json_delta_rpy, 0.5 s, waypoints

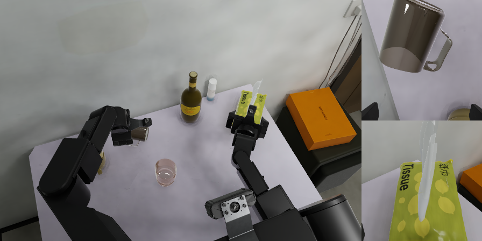R 502 -331 124, 75 -55 -37, -60 -80 0, 100. L 591 134 127, 29 -8 -95, -93 19 -30, 77. Camera -65 179 1188, 50 -21 -84, -35 -94 2

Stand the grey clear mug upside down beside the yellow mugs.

{"right": {"position": {"x": 0.1, "y": 0.0, "z": 0.0}, "rotation": {"roll": 0.0, "pitch": 0.0, "yaw": -0.1}}, "left": {"position": {"x": 18.5, "y": -50.5, "z": -31.8}, "rotation": {"roll": 15.5, "pitch": -1.8, "yaw": -15.8}, "grip": 0.79}}
